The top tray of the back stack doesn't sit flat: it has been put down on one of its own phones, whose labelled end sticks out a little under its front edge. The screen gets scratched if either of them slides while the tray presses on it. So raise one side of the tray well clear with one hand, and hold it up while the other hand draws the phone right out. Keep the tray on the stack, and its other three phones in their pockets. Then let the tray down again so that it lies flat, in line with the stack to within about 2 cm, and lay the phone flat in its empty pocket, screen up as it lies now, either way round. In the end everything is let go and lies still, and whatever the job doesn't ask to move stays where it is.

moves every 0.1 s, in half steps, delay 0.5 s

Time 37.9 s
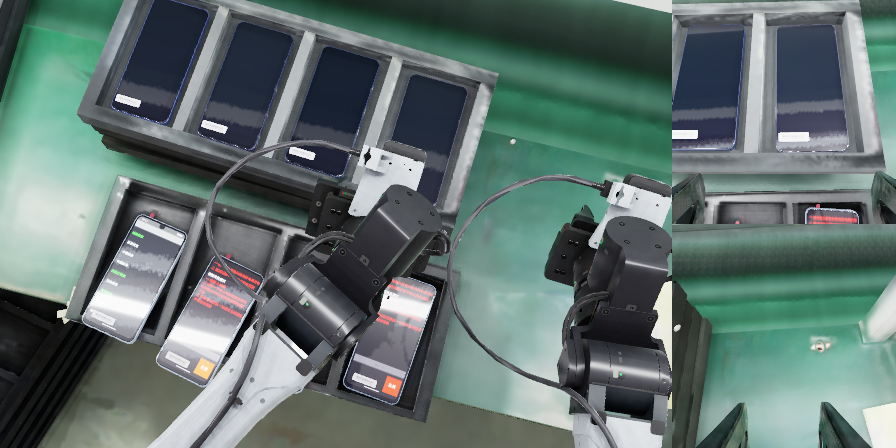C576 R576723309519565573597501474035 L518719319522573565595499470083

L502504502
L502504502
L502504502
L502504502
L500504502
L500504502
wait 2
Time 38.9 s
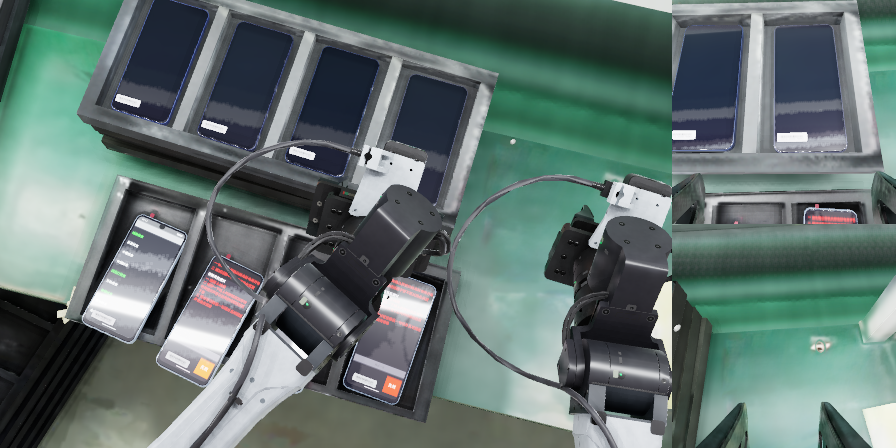C576 R576723309519565573597501474035 L518719319522573565595498469083

L500504500
hold
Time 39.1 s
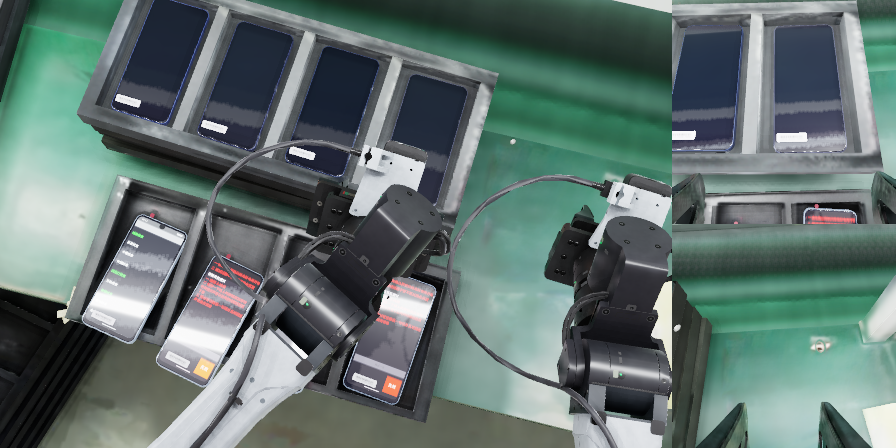C576 R576723309519565573597501474035 L518719319522573565595498469083

hold
hold
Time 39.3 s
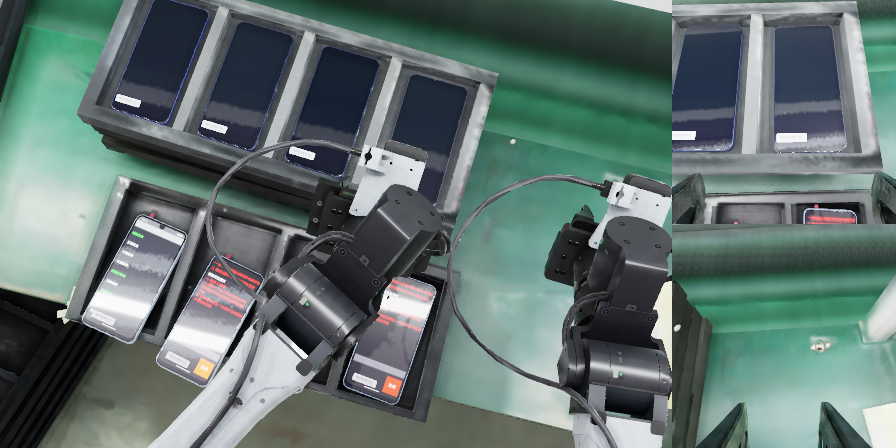C576 R576723309519565573597501474035 L518719319522573565595498469083

done
